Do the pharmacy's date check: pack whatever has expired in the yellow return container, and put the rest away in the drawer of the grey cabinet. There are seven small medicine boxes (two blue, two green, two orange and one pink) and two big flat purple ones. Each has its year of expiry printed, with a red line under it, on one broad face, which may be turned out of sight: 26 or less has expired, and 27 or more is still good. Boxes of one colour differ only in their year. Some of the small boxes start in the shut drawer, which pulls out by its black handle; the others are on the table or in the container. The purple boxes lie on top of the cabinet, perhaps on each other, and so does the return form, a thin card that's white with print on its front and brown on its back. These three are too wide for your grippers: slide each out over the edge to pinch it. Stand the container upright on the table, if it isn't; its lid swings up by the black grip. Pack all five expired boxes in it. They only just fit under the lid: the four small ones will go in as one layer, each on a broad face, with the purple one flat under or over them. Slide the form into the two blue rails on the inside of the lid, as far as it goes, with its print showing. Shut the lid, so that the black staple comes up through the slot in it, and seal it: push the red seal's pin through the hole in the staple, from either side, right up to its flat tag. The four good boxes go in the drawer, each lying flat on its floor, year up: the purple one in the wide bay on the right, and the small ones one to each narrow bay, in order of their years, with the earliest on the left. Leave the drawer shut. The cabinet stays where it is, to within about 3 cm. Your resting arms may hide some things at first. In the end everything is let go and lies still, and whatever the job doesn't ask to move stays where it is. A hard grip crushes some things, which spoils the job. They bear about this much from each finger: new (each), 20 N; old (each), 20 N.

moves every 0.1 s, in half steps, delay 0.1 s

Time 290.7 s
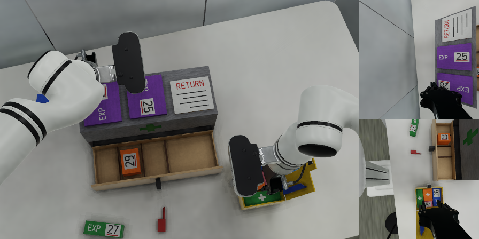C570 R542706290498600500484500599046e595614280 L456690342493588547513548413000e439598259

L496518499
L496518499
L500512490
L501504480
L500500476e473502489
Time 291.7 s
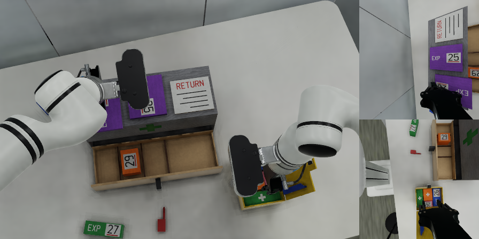C570 R542706290498600500484500599046e595614280 L457693336493588547513548413000e434599257

L496500489
L497500491
L498500489
L498502487
L496502487e487508494
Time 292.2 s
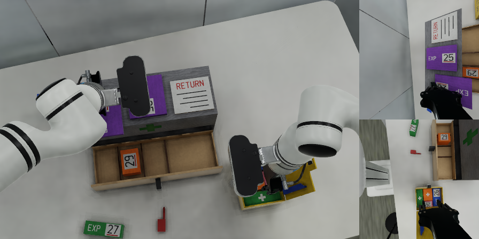C570 R542706290498600500484500599046e595614280 L457693333493588547513547413000e432598257

L497502491e489510494
hold
hold
hold
hold
L499476496500502498500
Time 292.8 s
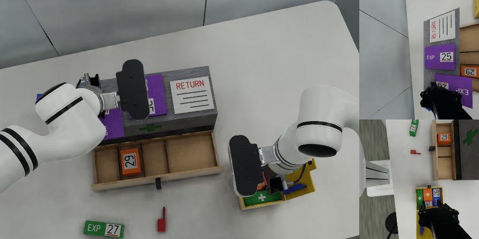C570 R542706290498600500484500599046e595614280 L456693332493588547513548413000e430599256

L499450494502502498500
L490442486513502498506
L493448472519506497506
L483460458527510499508
L480464454531510497506
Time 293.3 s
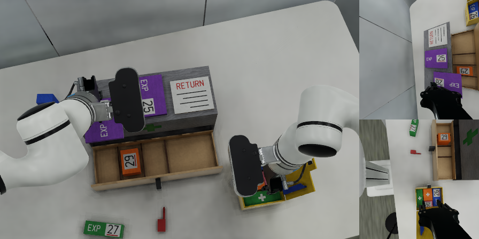C570 R542706290498600500484500599046e595614280 L457681326498581558511558419003e419595247

L479470446533510496506
L479472446535510496505e425556406
L481480444533510496506e436578391
L483486446533506496500
L490498454533502498505
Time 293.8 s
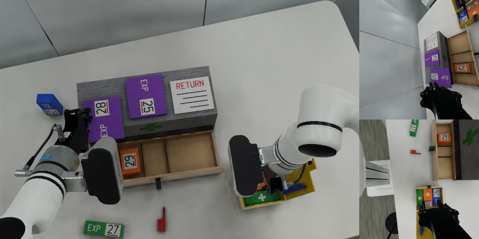C570 R542706290498600500484500599046e595614280 L455674314508562578505578438010e407607225

L492514452532494493500e685776220
L490524462538484494514e780714244
L481528470543474499513e802630293
L481540480544466502508e782558360
L492546488540468501500e711512433
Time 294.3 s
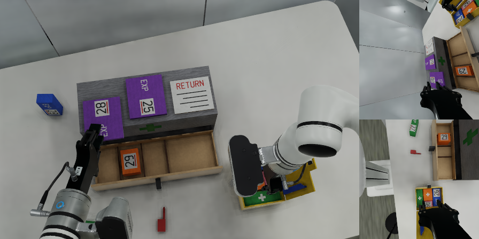C570 R542706290498600500484500599046e595614280 L459678306508537592501593462025e438649180

L503528492521482498500
L509516497518488499500
L516524499522490504500
L517534495518490501500
L508508501513494498500
